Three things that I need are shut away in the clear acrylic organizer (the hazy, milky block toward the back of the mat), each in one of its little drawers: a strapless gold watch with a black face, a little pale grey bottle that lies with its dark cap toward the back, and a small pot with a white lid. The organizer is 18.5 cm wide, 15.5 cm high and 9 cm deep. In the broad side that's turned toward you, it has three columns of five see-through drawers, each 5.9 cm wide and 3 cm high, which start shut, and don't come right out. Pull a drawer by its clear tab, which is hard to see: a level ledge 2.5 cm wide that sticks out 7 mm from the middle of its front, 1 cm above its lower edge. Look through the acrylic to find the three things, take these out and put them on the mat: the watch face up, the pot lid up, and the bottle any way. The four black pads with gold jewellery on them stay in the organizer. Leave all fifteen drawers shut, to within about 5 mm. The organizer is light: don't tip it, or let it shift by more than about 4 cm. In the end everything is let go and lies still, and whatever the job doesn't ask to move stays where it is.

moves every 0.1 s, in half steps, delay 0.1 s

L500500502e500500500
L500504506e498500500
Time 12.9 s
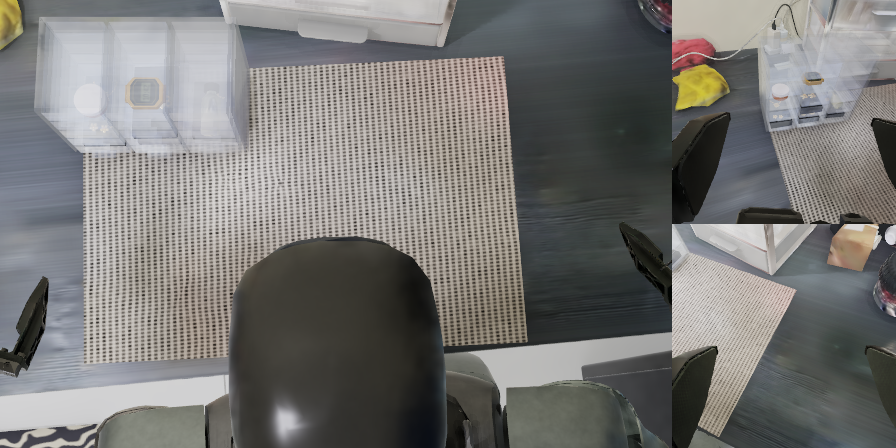C580 R568703289461557572589505545082e575699226 L430706276527530592596496473082e452714214

L501508514498500502500e498500500
L502514524e496498502
L504518532496498504500e494498502
L507522539496498504500e494498502
L511524543496500506500e492496501
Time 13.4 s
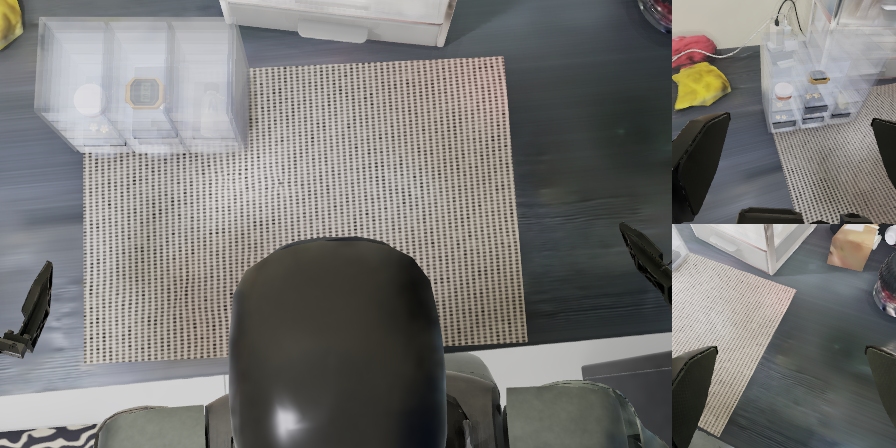C580 R568703289461557572589505545082e575699226 L430710282524532592597497476082e451714215

L519528547498500506500e492496499
L523532550496500506500e492496499
L529536552496498504500e492496501
L534538552e490496503
L541540549496498502500e492496501
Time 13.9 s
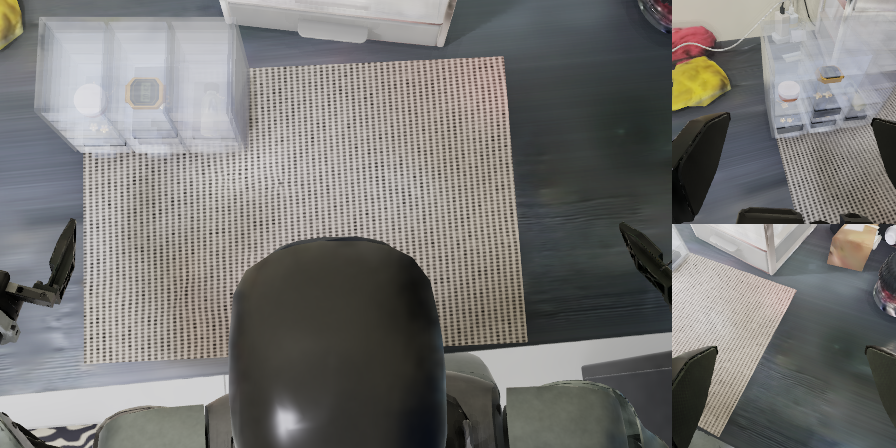C580 R568703289461557572589505545082e575699226 L434717292521536591597501477082e450713215

L547542545496496502500e492496501
L551544542496496502500e492496501
L558544536496496502500e494496500
L560544528494496500500e492496501
L563548518492494497500e494496500
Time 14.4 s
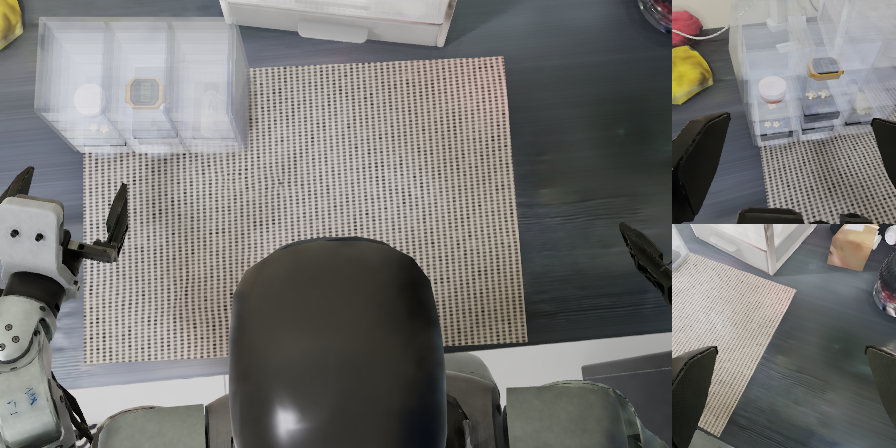C580 R568703289461557572589505545082e575699226 L443726300516541590598502482082e448712215

L565546510492492497500e494496498
L566546501492492497500e496496498
L565544492490492497500e496496498
L561540486490492497500e496496498
L558538480490492497500e496496498
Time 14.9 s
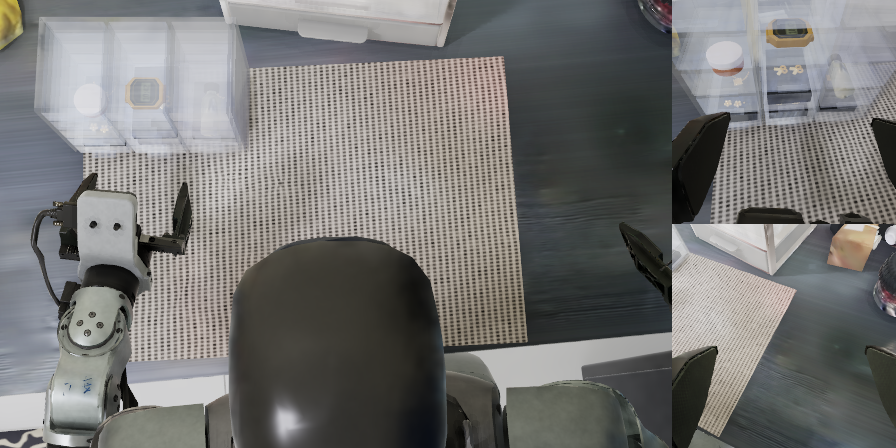C580 R568703289461557572589505545082e575699226 L456737300509548587599501489082e447711215

L554536474490492497500e496496496
L550534469488492497500e496496496
L544530467488492497500e498496498
L538526467488492497500e498496498
L532520470490494497500e498496498
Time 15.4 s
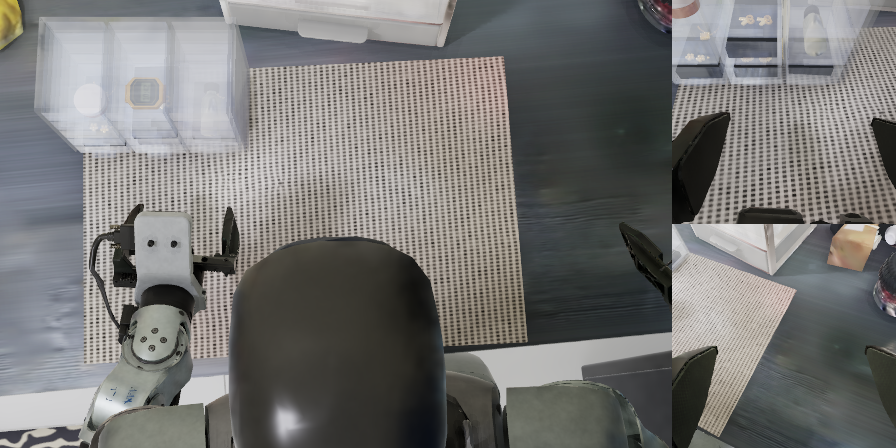C580 R568703289461557572589505545082e575699226 L465745294503556583600500496082e446711215

L528516474492496497500e498498498
L521510479494496498500e500498498
L517506485e500500498
L511502491e500500500
L506500496
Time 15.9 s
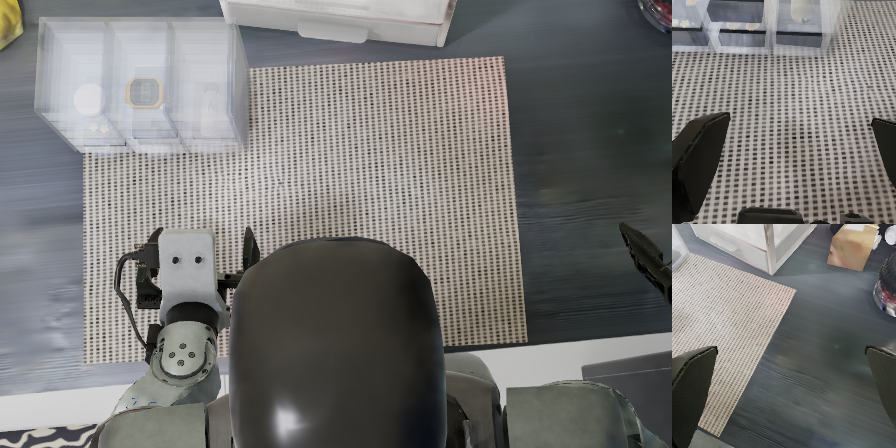C580 R568703289461557572589505545082e575699226 L468747291501558581600500499082e446710214

L504500498
L504500498
L504498498
L504498498
L504498500
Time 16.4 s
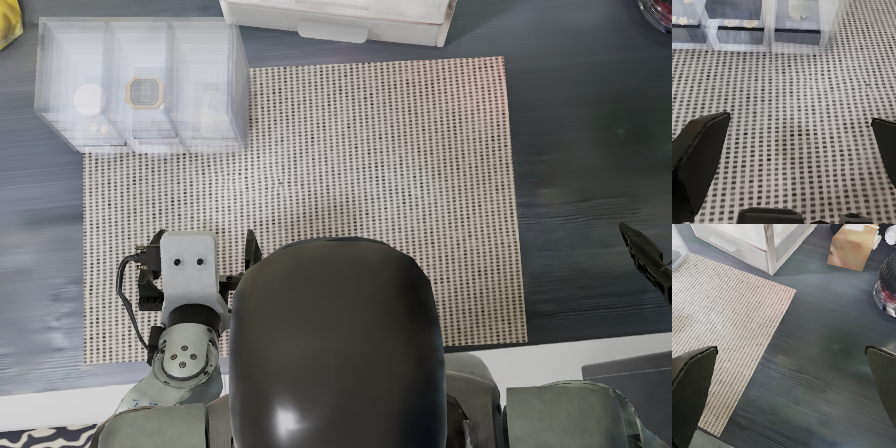C580 R568703289461557572589505545082e575699226 L468747290501559581600500499082e446710214

hold
hold
hold
L499500512500500500460
L500502524500500500460
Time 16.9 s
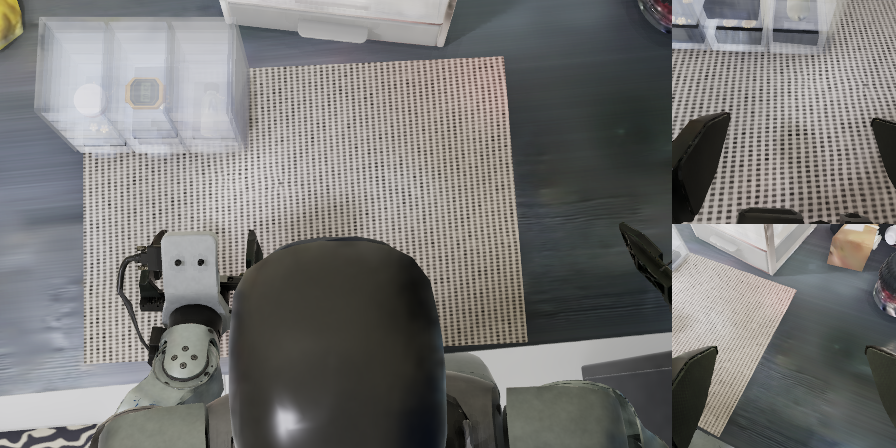C580 R568703289461557572589505545082e575699226 L469747291502558581600499498059e446711216

L499504520498500502474
L495508520498498502493
L494506526
L496508534
L496508534
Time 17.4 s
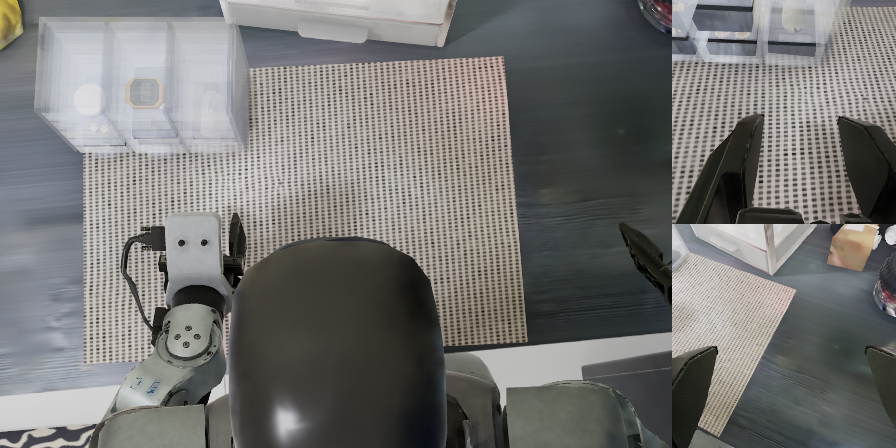C580 R568703289461557572589505545082e575699226 L469747296502558581600499498042e446713220

L494508524
L492506524
L494506528
L496506534
L496508534
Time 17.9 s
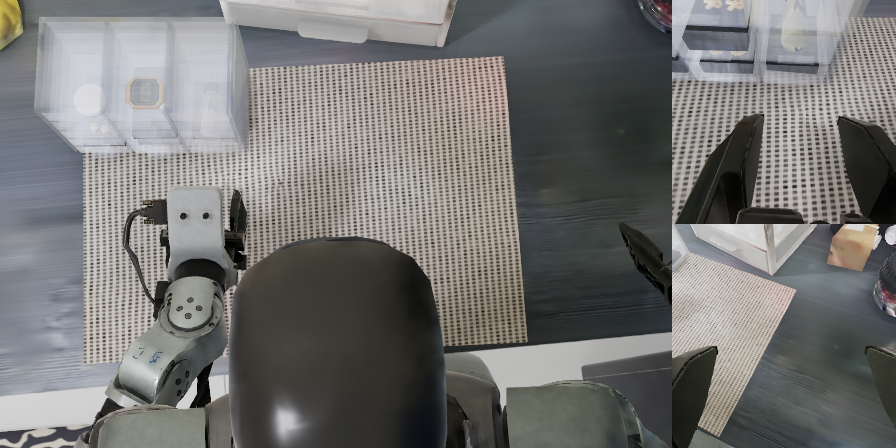C580 R568703289460557572589505545082e575699226 L469749303502559581600499498042e447716226

L494506526
L494504526
L494504530
L494504530
L494504528
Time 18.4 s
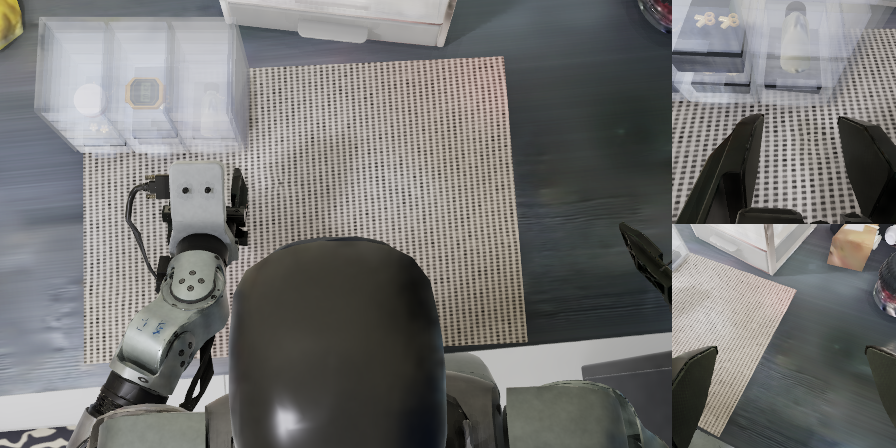C580 R568703289460557572589505545082e575699226 L469750308501559581600500498042e448718231

L494504528
L496502528
L494502526
L495500520
L495498514
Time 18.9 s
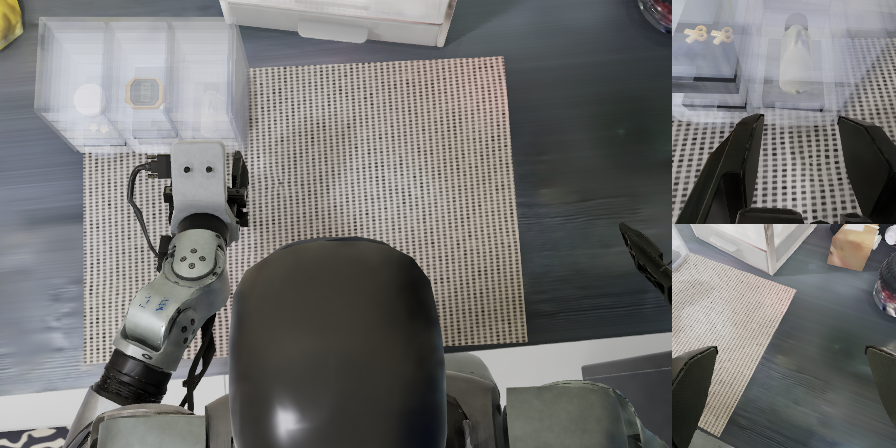C580 R568703289460557572589505545082e575699226 L469751312501560580600500498042e449719235

L495498510
L495496510
L495496508502498500460
L495494508502498500460
L497494508502500500472
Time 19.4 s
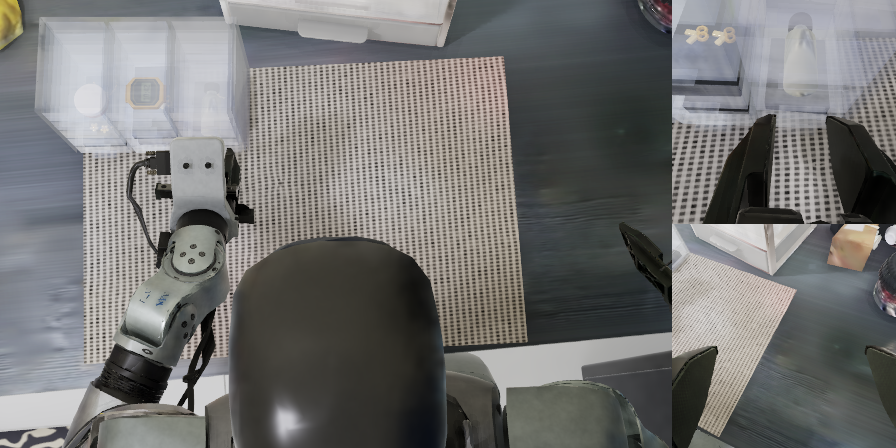C580 R568703289460557572589505545082e575699226 L469751313500560580600500499025e449719235

L499494508502500500476
L500494506502500500476
L500494504502500500476
L501494492
L499496480
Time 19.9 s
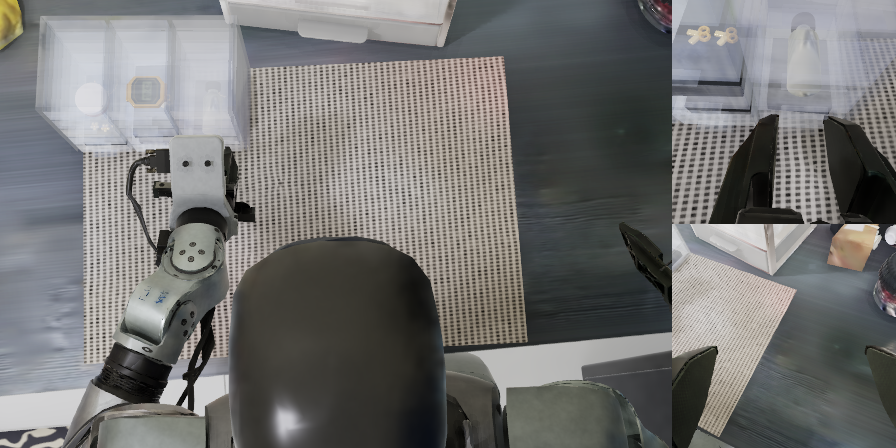C580 R568703289460557572589505545082e575699226 L469751312501560580600500499025e449718234

L500494470
L500496468
L502496466
L502496466
L504496470
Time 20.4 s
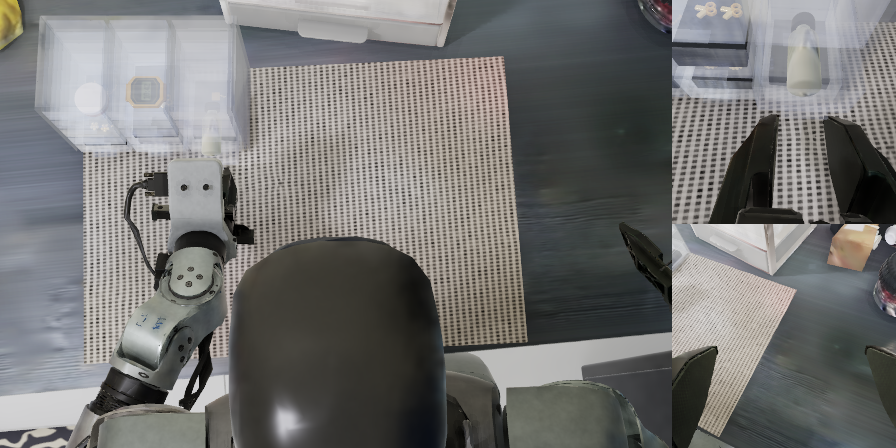C580 R568703289460557572589505545082e575699226 L469751306501560580600500499025e448717229

L502496470
L502496468
L502496466
L502496466
L502496476
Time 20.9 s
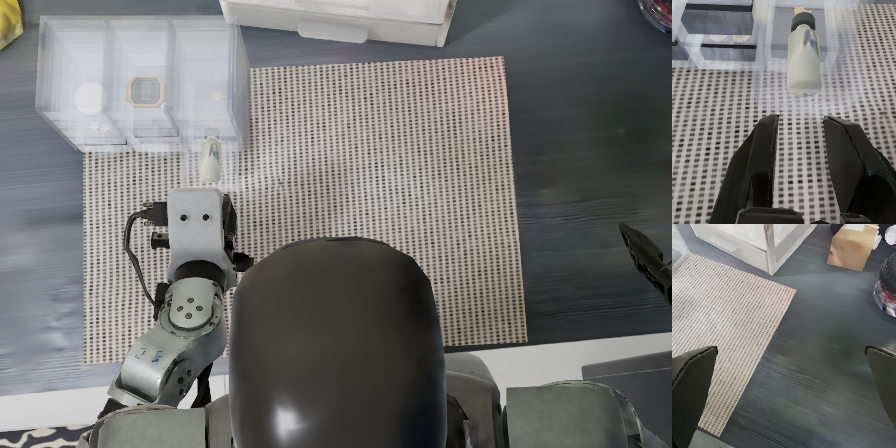C580 R568703289460557572589505545082e575699226 L469751299501560580600500499025e447715223

L502496476
L502496474
L502494472
L504496472
L503496480
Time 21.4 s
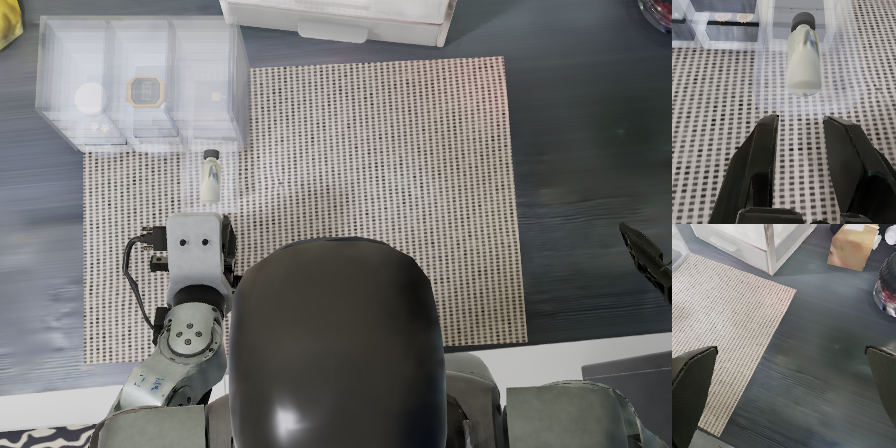C580 R568703289460557572589505545082e575699226 L469751294501560580600500499025e447713219

L503494488
L502496494502500500514
L502496496502500500510
L502496496502500500507
L501508488
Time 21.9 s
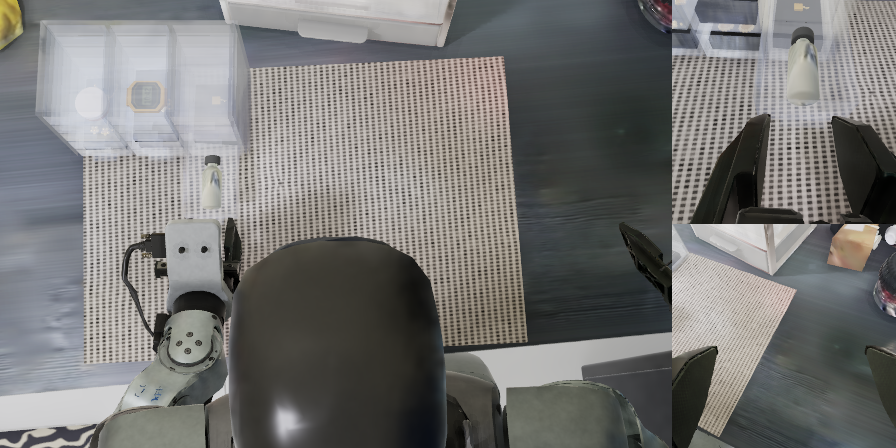C580 R568703289460557572589505545082e575699226 L469749294501558582600499499035e447712217

L501506492
L500504494
L499498486494500500500
L498492476492500499500
L497490480494500500500
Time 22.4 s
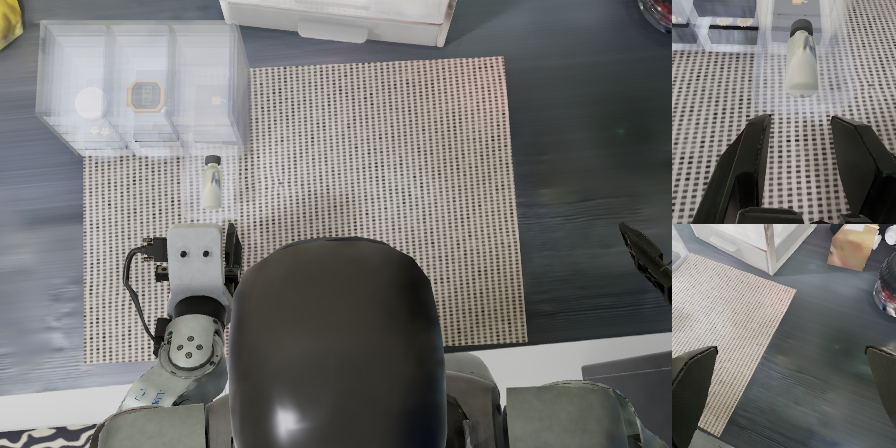C580 R568703289460557572589505545082e575699226 L469749291502560580600500498034e446712218

L496468496484498499489
L498448506474498498489
L501454514474500498493
L505476516480504499500
L501494518486502499500
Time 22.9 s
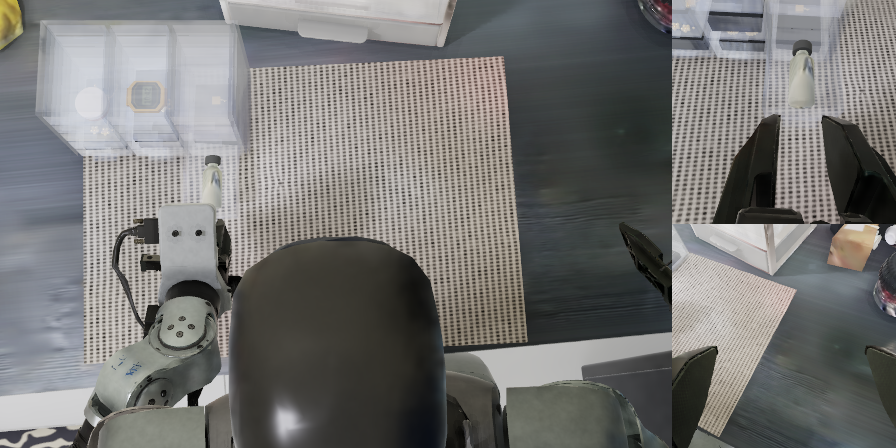C580 R568703289460557572589505545082e575699226 L469741294501570571600500499023e445714224

L499498520488500499500
L499500518490500499500
L499500518490500499500e491502539
L499500518492500499500e492500536
L501498516492500497500
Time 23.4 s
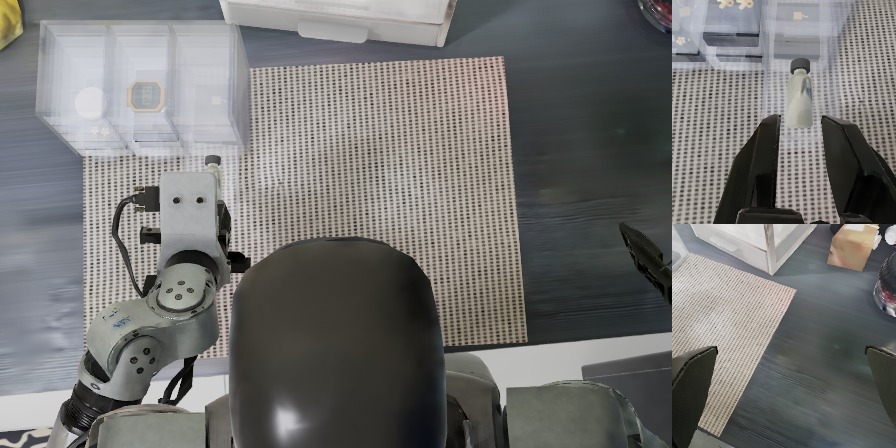C580 R568703289460557572589505545082e575699226 L468740298500574568600501498023e445716232

L505502512492500495500
L501506512494500498500
L499506514494498498500
L499506514
L501504512494500498500
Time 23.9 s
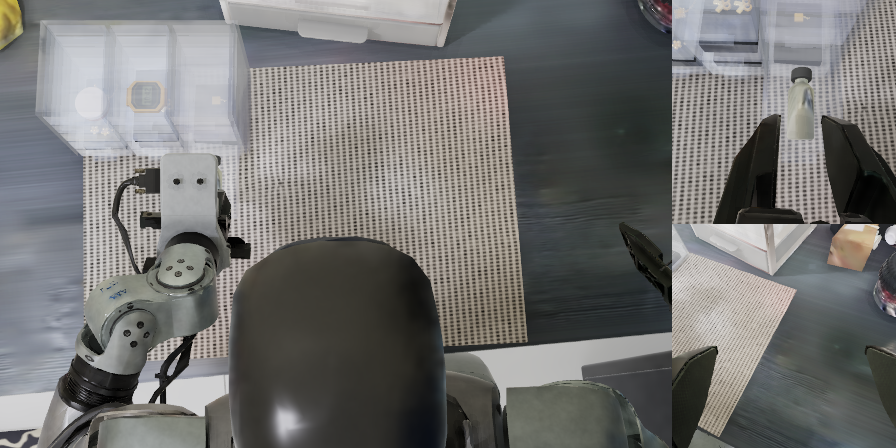C580 R568703289460557572589505545082e575699226 L469742300501577564600500498023e445717237

L499504512
L501504512496500498500
L501504514496498498500
L501502512
L503504512494500498500
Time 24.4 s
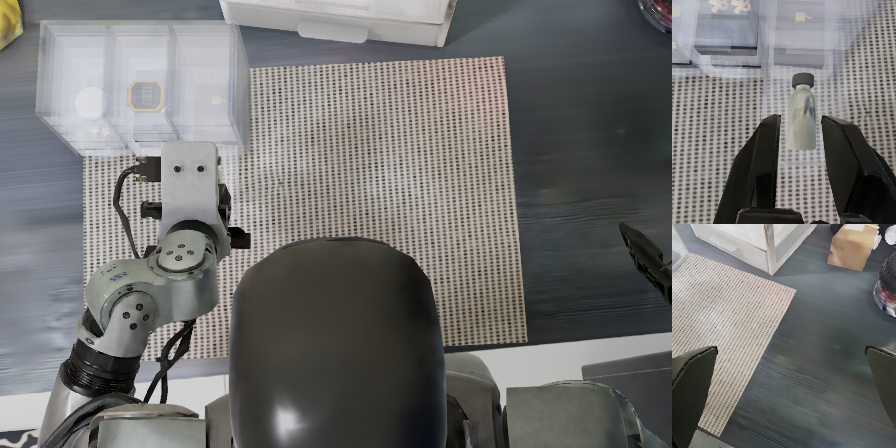C580 R568703289460557572589505545082e575699226 L468743302501579562600500499023e446717240

L501506508494500498500
L503508510494500498500
L503508508494500498500
L503504508
L504500506
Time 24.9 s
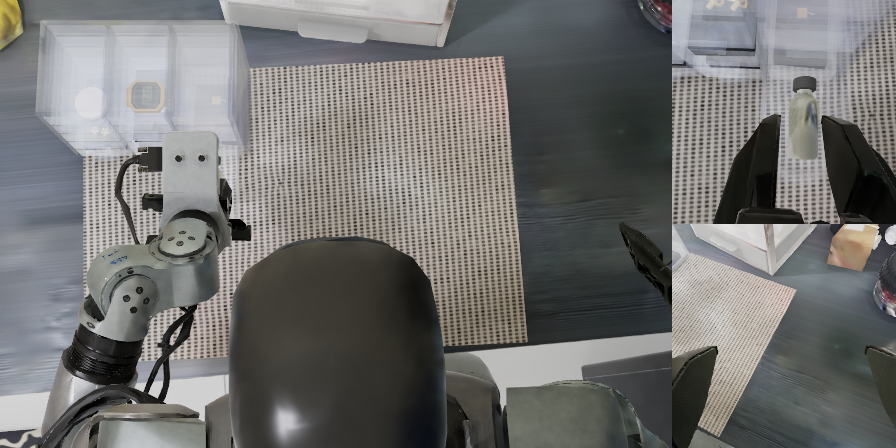C580 R568703289460557572589505545082e575699226 L468745303500581559600500499023e446717242

L504498504
L504496504
L504496504
L504496504
L502496504
L500498504
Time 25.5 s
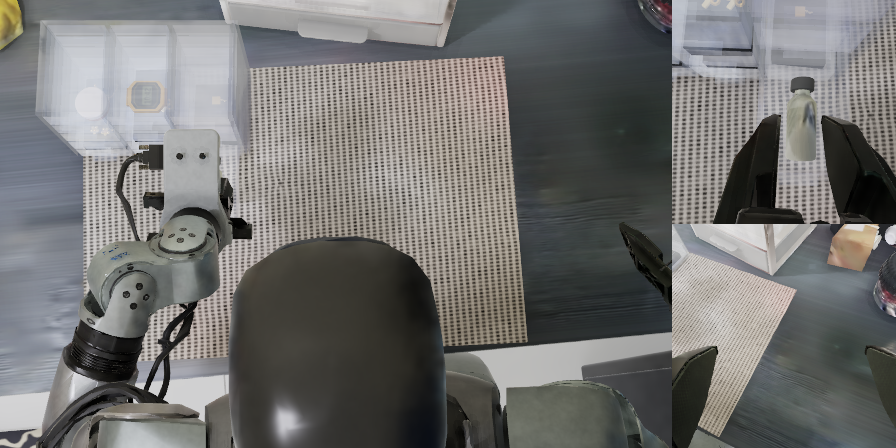C580 R568703289460557572589505545082e575699226 L469745303501581558600499498023e446717243

hold
hold
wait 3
L502502504
L502502506
L502504504
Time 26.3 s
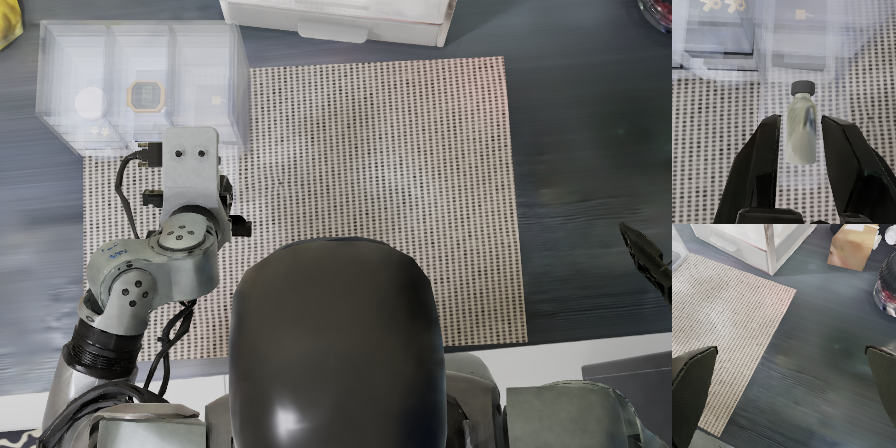C580 R568703289460557572589505545082e575699226 L469745304501581559600499499023e446717243

L502506502
L502510500
L502512500
L500514500
L500514496
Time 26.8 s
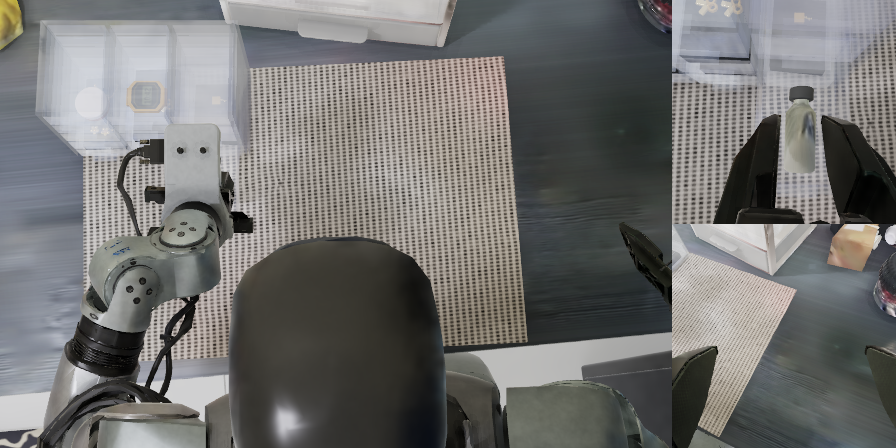C580 R568703289460557572589505545082e575699226 L469746305501581559600499499023e446717243

L500514496
L500514496
L500514496
L498512496
L498508496
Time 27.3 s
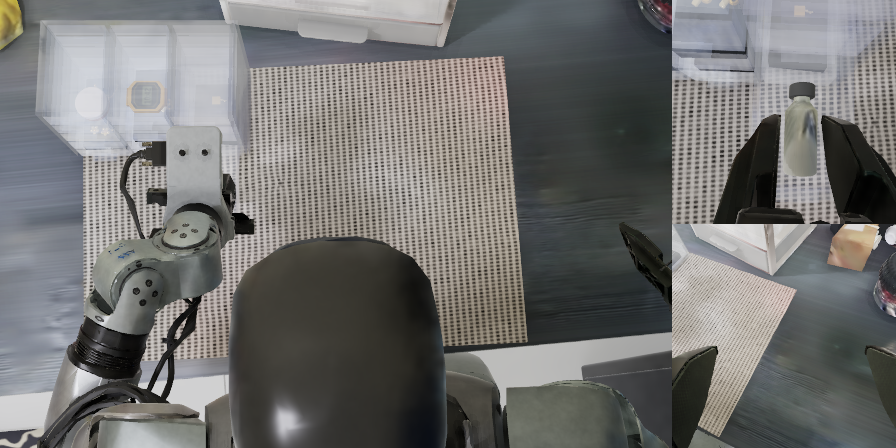C580 R568703289460557572589505545082e575699226 L469748305501581559600499499023e447717243

L498506496
L500506496
L498504496
L498504496
L500504498
